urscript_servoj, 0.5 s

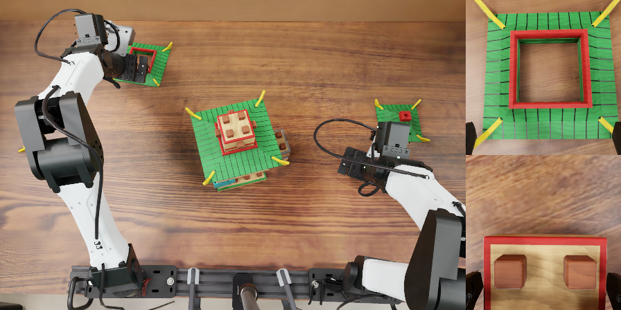R joints -8 83 34 -18 5 10, 277 -306 19, 35 -13 -93, -34 -94 0, 85. L joints 9 128 97 -27 10 17, 548 314 63, 55 -8 -83, -17 -98 -2, 94. Camera -7 14 837, 36 2 -93, 2 -100 -1
servoj([-0.1473, 1.4540, 0.5869, -0.3229, 0.0790, 0.1716]) # right
rq_move(26) # right
servoj([0.1553, 2.2416, 1.6998, -0.4759, 0.1706, 0.3054]) # left
rq_move(2) # left

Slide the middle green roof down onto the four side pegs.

servoj([0.1504, 2.2668, 1.7359, -0.4712, 0.1968, 0.2892]) # left
rq_move(0) # left
